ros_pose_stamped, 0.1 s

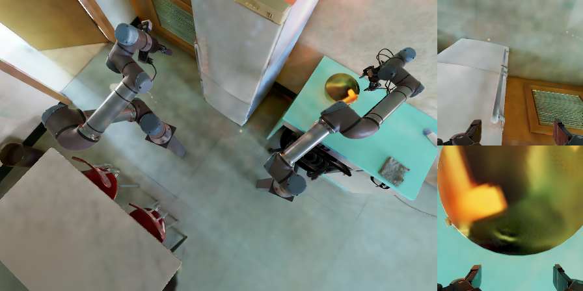R 825 -684 113, -5 7 -100, 83 56 -1, 87. L 362 483 426, 50 -4 -87, 6 100 -1, 88. Camera -171 -55 1366, 18 8 -98, 39 -92 0
right_pose: {position: {x: 0.8247, y: -0.6843, z: 0.1126}, orientation: {x: -0.469, y: -0.882, z: -0.018, w: 0.039}}
right_gripper: {position: 0.0871}
left_pose: {position: {x: 0.3622, y: 0.4826, z: 0.4263}, orientation: {x: 0.027, y: 0.966, z: -0.013, w: 0.257}}
left_gripper: {position: 0.0876}

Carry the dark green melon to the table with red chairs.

right_pose: {position: {x: 0.8229, y: -0.6802, z: 0.0970}, orientation: {x: -0.469, y: -0.882, z: -0.025, w: 0.048}}
right_gripper: {position: 0.0876}
left_pose: {position: {x: 0.3566, y: 0.4604, z: 0.4232}, orientation: {x: 0.047, y: 0.963, z: -0.021, w: 0.264}}
